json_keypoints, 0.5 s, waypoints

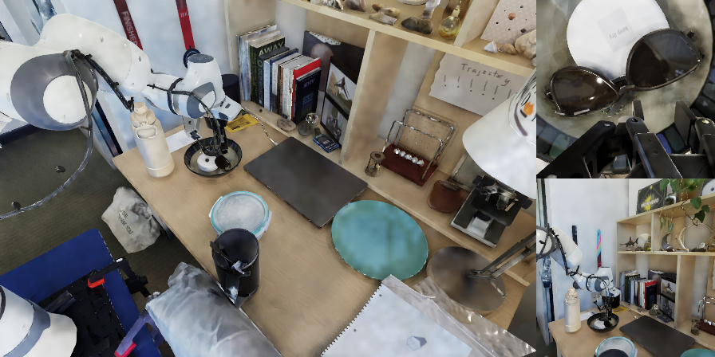R 672 273 51, 9 3 -99, 38 92 7, 35. Camera 273 -454 744, 44 53 -72, 77 -64 0
{"arm": {"points": [661.1, 268.9, 170.9, 661.9, 247.7, 49.6, 682.9, 298.1, 53.3]}}

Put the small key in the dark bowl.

{"arm": {"points": [652.2, 267.1, 232.4, 645.4, 226.7, 110.2, 680.7, 313.6, 115.6]}}
